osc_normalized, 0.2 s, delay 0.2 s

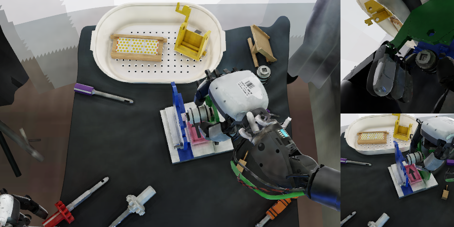R 439 -9 112, 0 66 -75, -92 -29 -26, 32, tips 14 102 80, 16 45 85, 20 76 14, 36 76 4, 53 77 -6. L 206 284 41, 55 -67 -50, 57 74 -36, 39, tips 43 -102 62, 39 -38 65, 22 -65 6, 36 -66 -10, 51 -64 -22. Camera 148 15 843, 36 5 -93, 8 -100 -2

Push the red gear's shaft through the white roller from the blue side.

[0.000, 0.000, 0.000, 0.000, 0.000, 0.000, 1.00, 0.000, 0.000, 0.000, 0.000, 0.000, 0.000, 0.000, 0.000, 0.000, 0.000, 0.000, 0.000, 0.000, 0.000, 0.000, -0.002, -0.002, -0.004, -0.001, -0.001, 0.008, 1.00, 0.002, 0.040, -0.009, -0.003, -0.032, -0.010, 0.000, 0.000, 0.000, 0.000, 0.000, 0.000, 0.000, 0.000, 0.000]
